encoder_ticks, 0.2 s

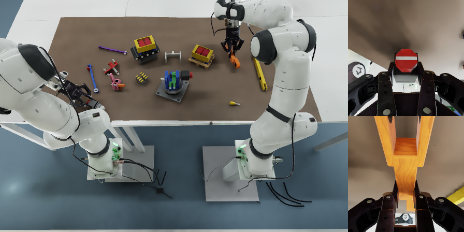R joints 10 35 -2 -85 0 89 -2, 547 -319 43, -53 -11 -84, 19 -98 0, 23. L joints 19 -10 16 -155 -20 103 -19, 219 476 40, -25 -68 -69, 93 -36 2, 39. Camera -294 6 982, 42 2 -91, 1 -100 -2
2166,2443,2028,1078,2046,3056,2030,23,2261,1929,2228,286,1818,3225,1837,39

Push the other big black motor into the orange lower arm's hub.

2160,2424,2051,1113,2054,2982,1931,0,2245,1816,2185,270,1775,3177,1718,0
